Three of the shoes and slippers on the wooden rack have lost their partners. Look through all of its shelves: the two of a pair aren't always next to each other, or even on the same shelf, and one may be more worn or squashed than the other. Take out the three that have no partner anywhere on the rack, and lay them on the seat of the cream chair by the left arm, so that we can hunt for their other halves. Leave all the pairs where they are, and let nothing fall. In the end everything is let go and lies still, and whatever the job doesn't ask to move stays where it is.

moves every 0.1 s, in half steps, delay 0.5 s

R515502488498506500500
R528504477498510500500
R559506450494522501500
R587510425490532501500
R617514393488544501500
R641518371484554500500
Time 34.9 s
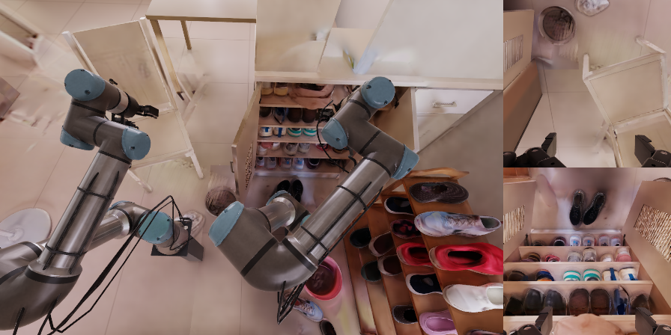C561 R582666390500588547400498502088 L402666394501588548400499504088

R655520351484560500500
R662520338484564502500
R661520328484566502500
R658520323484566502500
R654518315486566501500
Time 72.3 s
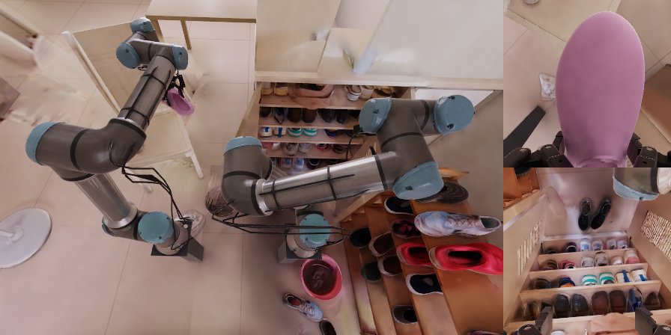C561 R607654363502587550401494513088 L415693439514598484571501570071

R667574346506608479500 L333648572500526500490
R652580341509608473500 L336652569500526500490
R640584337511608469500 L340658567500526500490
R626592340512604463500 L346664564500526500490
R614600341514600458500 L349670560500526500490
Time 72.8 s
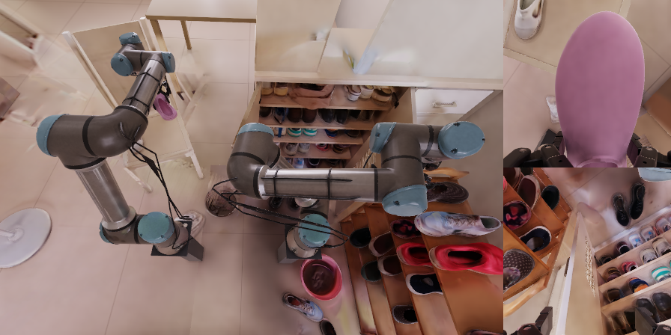C561 R640664343534586538425500566088 L387715453512598482582501558071

R602606361514586456500 L361678555500524500490
R590612380513574454500 L369686550502522500490
R577606411512554459500 L386698544502520500490
R568600439508538463500 L399706537502516500490
R552580462505522471500 L423714528500512500490
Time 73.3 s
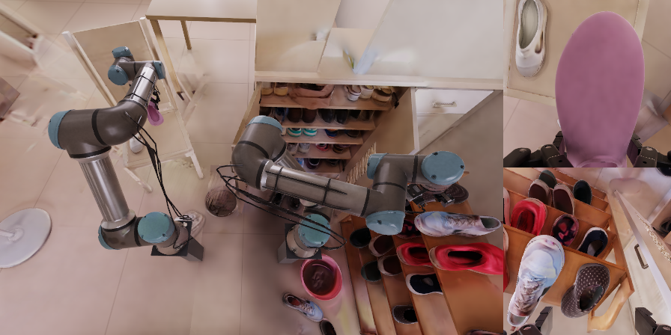C561 R662677319561578515472504596088 L363739463509598481589501546071

R542564479502512478500 L442720520500510500490
R527542491501506486500 L463706512500506500490
R516526496499502492500 L478690504
R508514499 L488656501
R504506500 L494626497
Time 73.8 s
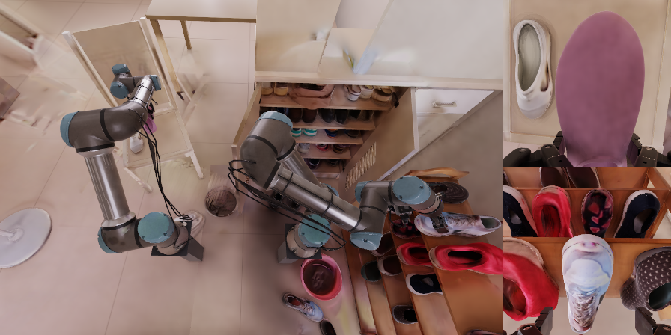C561 R674692305577563497503501600088 L347764470507598481593500537071

L497600494
L499580494
L499556494
L500538496
L500522496
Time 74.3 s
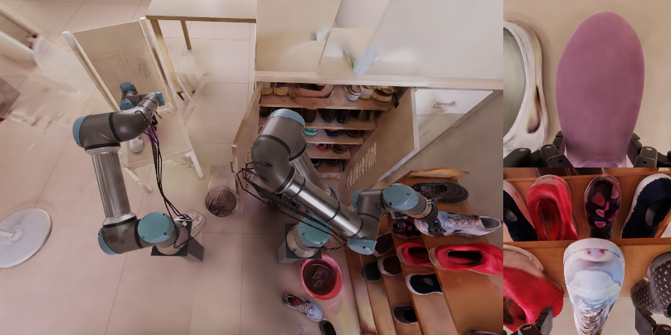C561 R678698303582557495506500600088 L341795473507598481594500534071

L500512496
L500508496
L500504496
L500504498
hold
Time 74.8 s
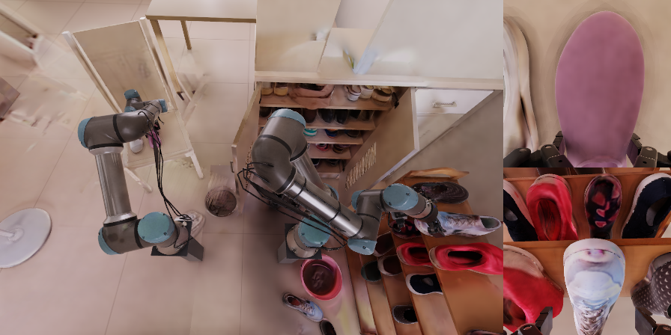C561 R679698303582557495506500600088 L341805472507598481594500534071

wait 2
R510504499500500496500 L500500498498500500518
R520508500501500490500 L500500498498500500518
R540518500500498484500 L500500498498500500518
R556528500500498478500 L500498500500500500518
R568534499499498474500 L500498500500500500518
R572536498499498474500 L500496504
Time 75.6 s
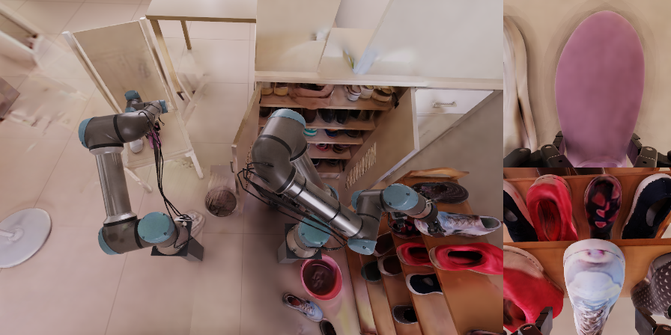C561 R679698303582557495506500600088 L341805472507598481594500534071

R568536499500498480500 L500496504
R564534499499498488500 L500496504
R556532500499498494500 L500496504
R552528499 L500498502
R538518500
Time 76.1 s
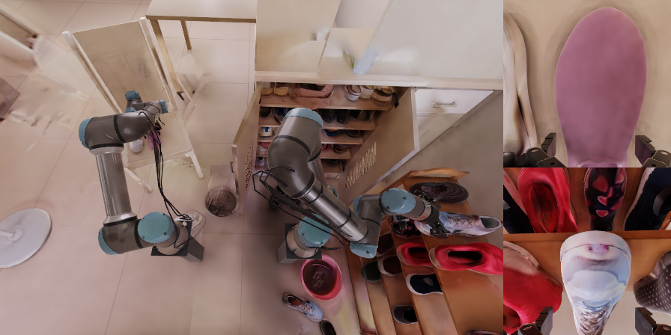C561 R686701302587549495506500600088 L341806472507598480594501534088

R526512499
R514506501
R508504499
R504502500
hold
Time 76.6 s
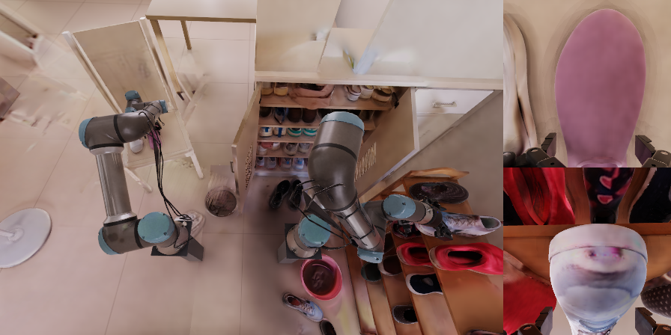C561 R695706302590544496505500600088 L341806472507598480594500534088

hold
hold
hold
hold
R500498500500500500460
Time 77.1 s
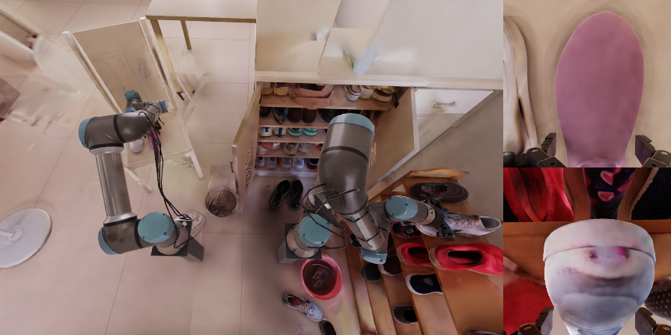C561 R697707302590544496505500600088 L341805472507598480594500534088

R500498500500500500460
R500498500500500500460
hold
R496480500500500500460
R494460501500502500460
R490442501500502500460
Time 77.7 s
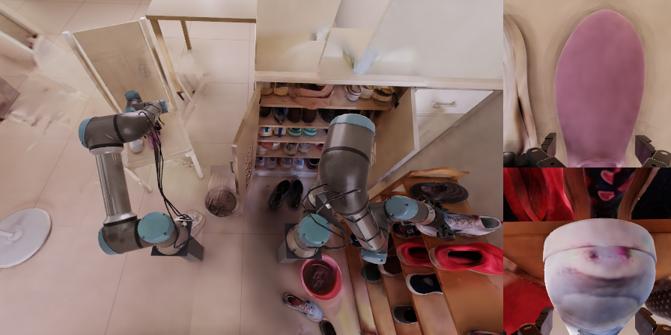C561 R697707302590544496505500600088 L341806472507598480594500534088

R486428499500500498460
R486442501
R490458501
R494476499
R498488498
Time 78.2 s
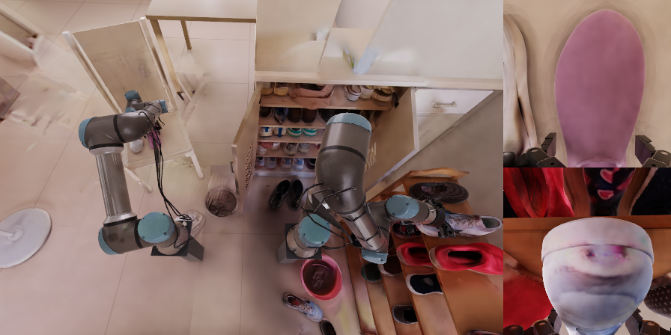C561 R697705302590544496505500600071 L341806472507598480594500534088

R500494498
hold
hold
hold
hold
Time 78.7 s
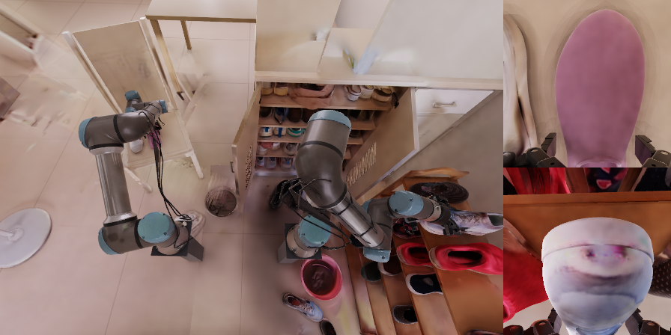C561 R695698303590544496505500600071 L341806472507598480594500534088

hold
R494484501 L498482504
R486466501 L497466508
R478432500 L495432515
R472402497496498500490 L492402521
R462366518492492501490 L495362527
R454340537488484503490 L497330528
R440332579486472503490 L514304523500496500500
R429334612485464506490 L532286515498494500500
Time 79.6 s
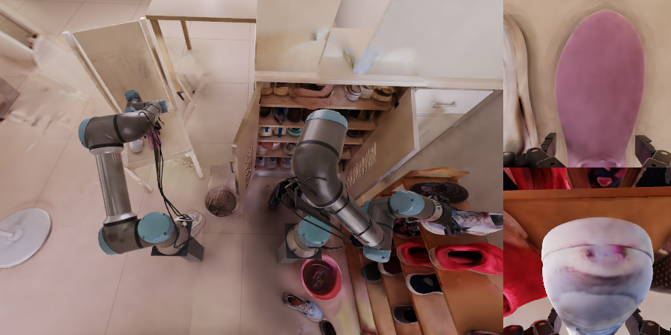C561 R694694302590543496505500600071 L341804472507598480594500534088

R417348645485456508490 L557280504498490500500
R407362669485450510490 L574278494496488500500
R396378682485444510490 L591280484496486500500
R387390687487442509490 L602284475496484502500
R373406688487438509490 L611288468496482502500
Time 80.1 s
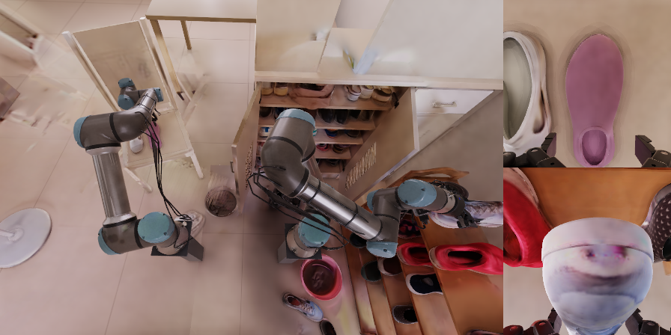C561 R688673308590544500497505600071 L341781476507598480594501535088

R363418687489436509490 L619292461498482502500
R346434681489432509490 L624298457498482502500
R333446674491430509490 L630302452498482502500
R320458666491428509490 L633308446498480502500
R311468657493428509490 L635310442498480502500
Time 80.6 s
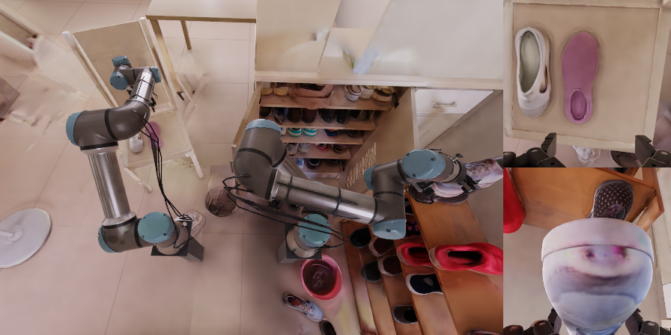C561 R674653333584549521470512594071 L353749474508597478591502541088

R300476646495426509490 L638312439500480502500
R293482636495424509490 L638314437500480502500
R286488625497422508490 L640314435502480504500
R281490617497420508490 L642316431502480504500
R274494606499418508490 L643320429502480504500
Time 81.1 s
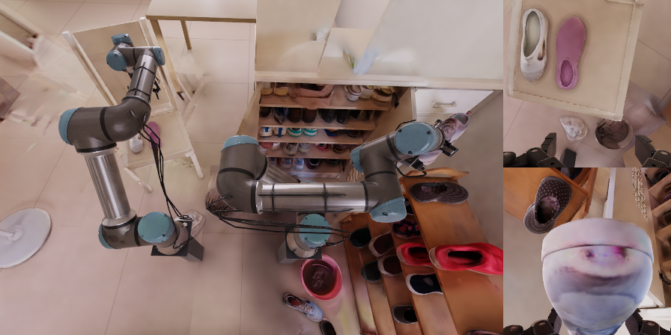C561 R653645358572554544441514579071 L369722468509597478587504549088

R269496597501416508490 L643322425504480502500
R266498585501414508490 L645324422504480502500
R260498573503412510490 L644326418506480501500
R257498562505410510490 L646328416506480501500
R254498550505406512490 L648330412506480501500
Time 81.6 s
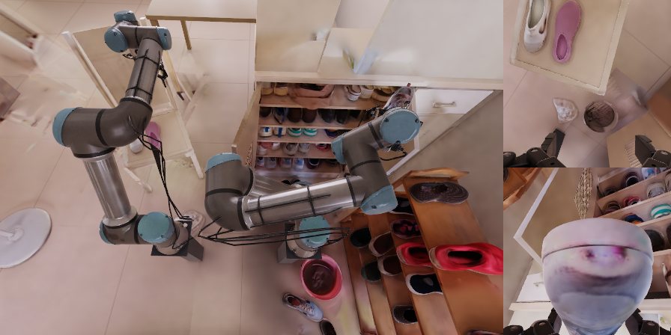C561 R622642378547558566414513549071 L390694459509597479581505558088

R252500536507404511490 L649334410508480501500
R253500524507400513490 L649336406508480501500
R252500510508398515490 L651340402510480501500
R250498498510396515490 L652344400510480501500
R251498484510394517490 L654350395510480501500
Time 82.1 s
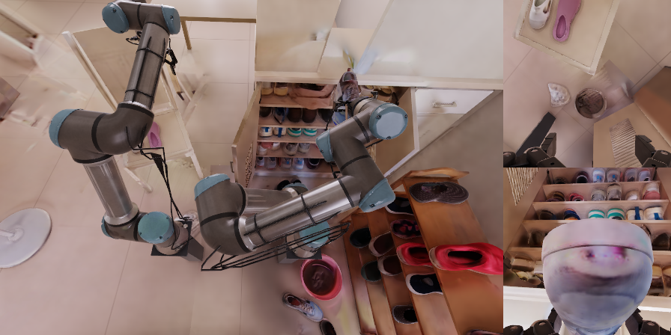C561 R584642392506559581400508502071 L414666447510598483574504567088

R252498474510392517490 L657356391510480501500
R269498466510398517490 L661366387510480501500
R287500462510404517490 L665374382510480501500
R327500466508422515490 L670392378510480501500
R362500470507436513490 L676406375508480501500
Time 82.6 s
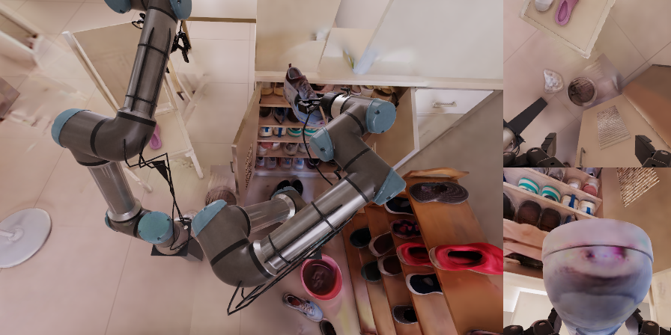C561 R546642395460554574413503451071 L437642433511599488567502575088

R407500478505458510490 L684432374506480503500
R442500486503474506490 L688454374505480506500
R469500491500486504490 L679478383501482508500
R483502496500492502490 L668496392499484508500
R492502497 L637506411499488508500
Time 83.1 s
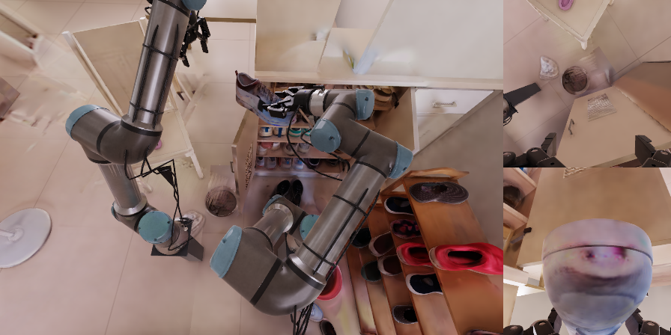C561 R515641391425546548446500416071 L462623417511599494558498581088

R496502498 L611510428499490506500
L573508452500494504500
L545506469
L524504483
L511502493
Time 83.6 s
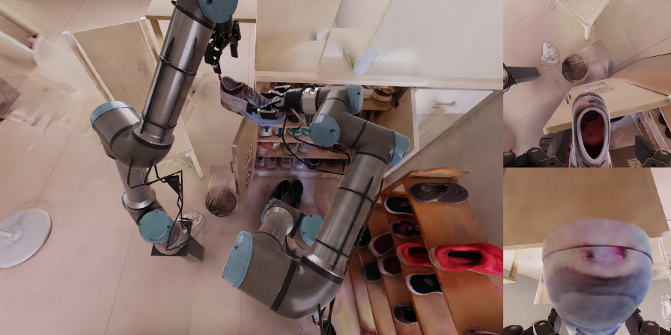C561 R508641389419544540456500410071 L489618399508600497551499586088

L506500495
hold
hold
hold
hold
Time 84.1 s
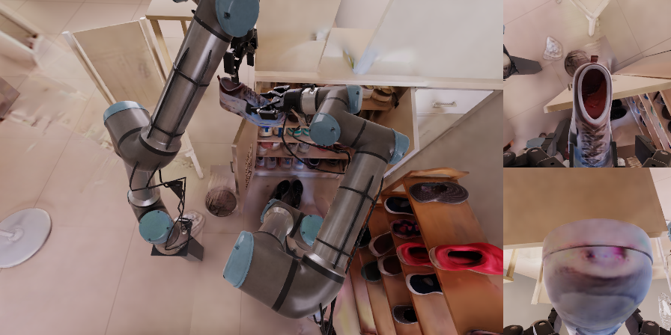C561 R508642389419544539457500410071 L498619394506600497548500588088

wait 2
L500518500500502500500
L500534500500506500500
L504568500500506500500
L506598497500508500500
L506608495
L506612495
L504600496
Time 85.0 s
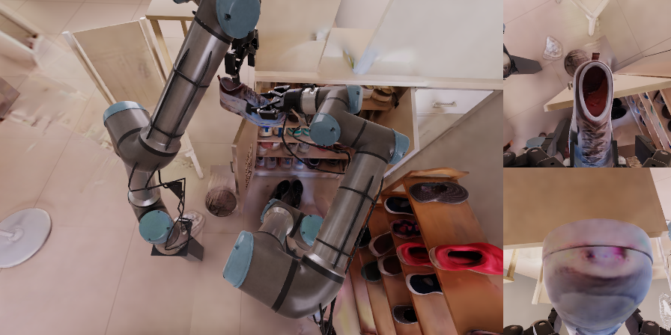C561 R508641389419544539457500410071 L498620393506600497549500587088

L504588496
L504562496
L502540498
L502522498
L500512500
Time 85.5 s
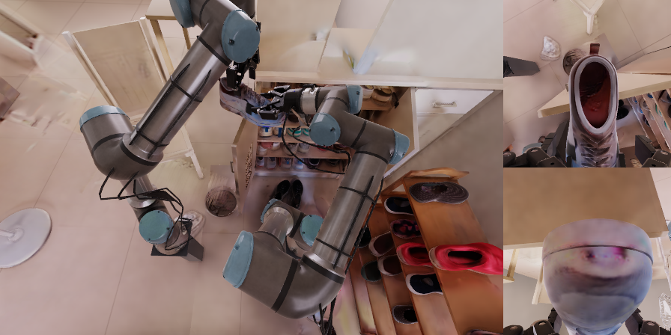C561 R508641389419544539457500410071 L499634393506600497551500586088

L500506500
hold
hold
hold
hold
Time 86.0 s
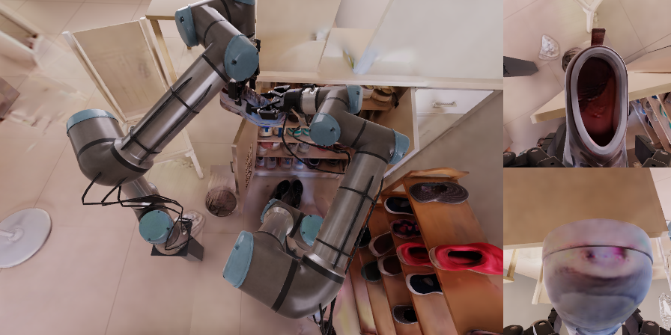C561 R508641389419544539457500410071 L499642393506600497552500586088

L500498500498500500460
L500498500498500500460
L500498500500500500460
hold
L500500500500500500460
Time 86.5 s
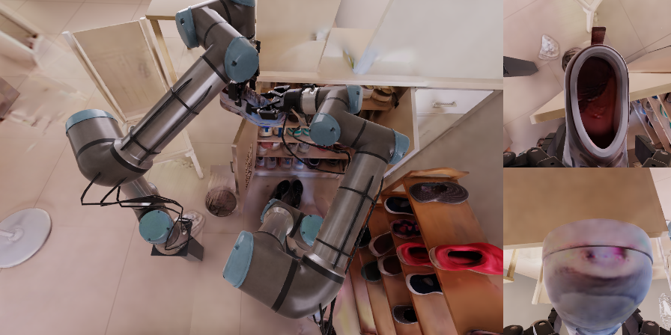C561 R508641389419544539457500410071 L499642393506600497552500586088

L500500500500500500460
L500500500500500500460
L500500500500500500460
R500498500500500500517 L500500500500500500460
R500498500500500500517
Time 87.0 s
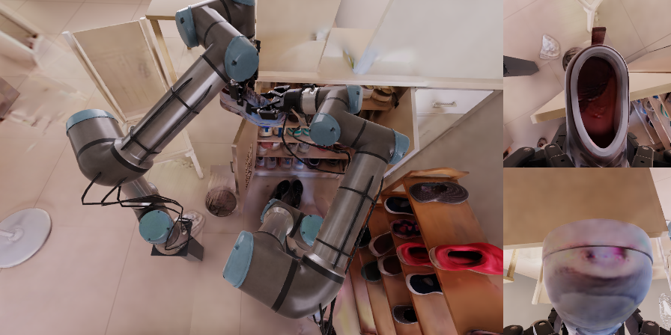C561 R508642389419544539457500410071 L499642393506600496552500586064

R500498500500500500517
R500500500500500500517
R512496497500500500517 L485500508
R521496494500502498505 L470500517
R541488484 L434502537
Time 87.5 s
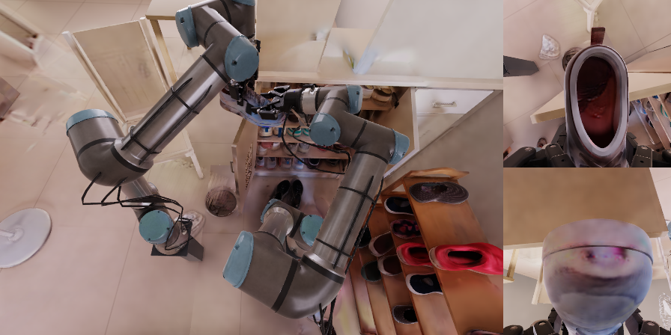C561 R508642389419544539457500410071 L499642393506600496552500586064

R556482474 L401504555
R572474462 L365512578500504500490
R584468453 L339518595500508498490
R595472450 L323530611500514498490
R599476447 L314540620500516496490
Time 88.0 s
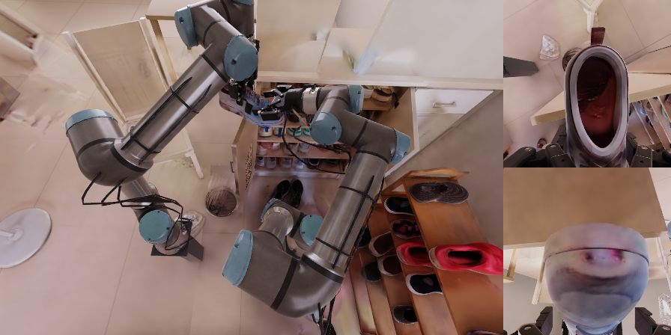C561 R509641389419544539457500410087 L498642393506600496552500586064

R587478451 L314556626500520498490
R574478456500498504500 L315568630500522498490
R549482467 L323586631500524498490
R530488479 L327598631498524500490
R515492488 L333612630498526500490
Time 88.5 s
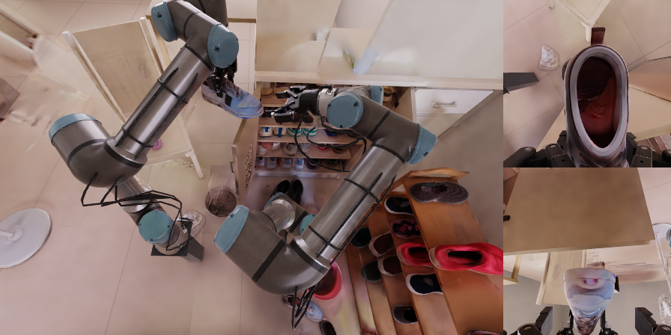C561 R522638383420545540456501410088 L475645407506600496555500584064

R507496493 L336622628498526500490
R504498498 L342632627498528502490
L344638625500528502490
L348644623500528502490
L350648620500528500490
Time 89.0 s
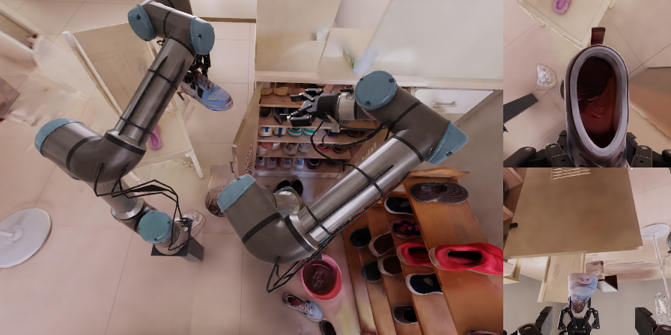C561 R530635378419544539456500410088 L451655425507600495563500577064

L351652616500528500490
L353656614498528500490
L355660612498528500490
L357662610500528500490
L358664607500528500490
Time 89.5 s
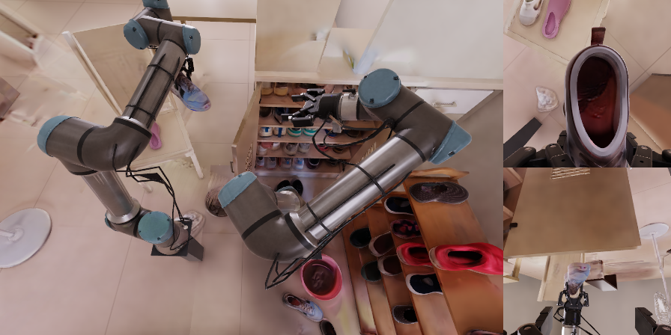C561 R531635377419544539456500410088 L428674445505600494574500567064

L360664605502528500490
L362670603502528500490
L366674599502528500490
L369680594502528500490
L375686590502526500490
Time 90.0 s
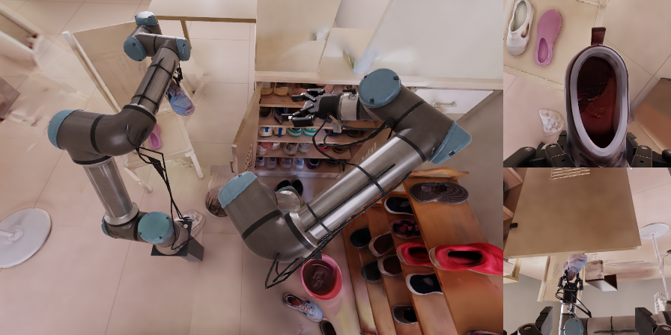C561 R531635377419544539456500410088 L404700464504600492584501555064

L382694583502524500490
L389700576502522500490
L402708567502520502490
L414716557502518502490
L434722545502514502490
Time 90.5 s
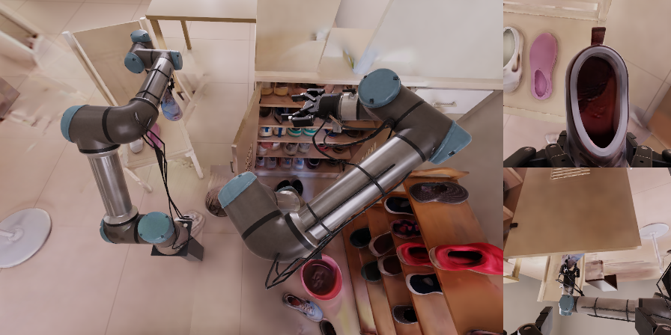C561 R531635377419544539456500410088 L384726479503600492591500542064

L449728533500510500490
L466716522500508500490
L479702510
L488668503
L494638499
